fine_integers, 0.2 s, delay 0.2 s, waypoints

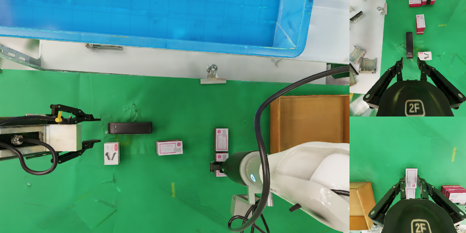R 317 -203 25, -17 1 -98, 2 100 0, 35. L 430 132 95, -1 -53 -85, -100 1 0, 46. Camera 467 -11 679, -1 -9 -100, -2 -100 9
31736,-20310,2504,-234,-29665,-83,3508,43017,13180,9517,18927,-19163,5392,4566

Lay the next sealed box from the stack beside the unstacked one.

31756,-20361,1935,-382,-29661,-58,2810,43012,13178,9538,18936,-19151,5398,4660
